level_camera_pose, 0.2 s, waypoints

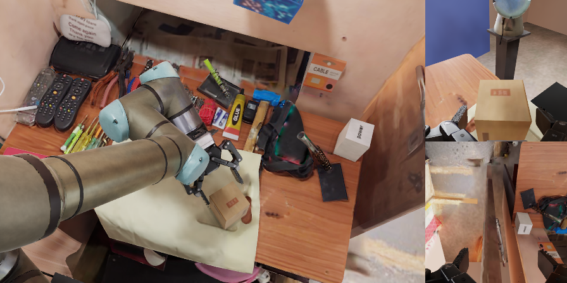R 429 475 111, 13 87 47, -96 -1 29, 87. L 26 808 235, 47 57 -67, -82 0 -57, 87. Camera 909, 0 91 41, 100 0 0
R607619278513587547404499529087 L507702309547557433418500443087

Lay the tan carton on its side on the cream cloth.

L507703308547557433418500443087
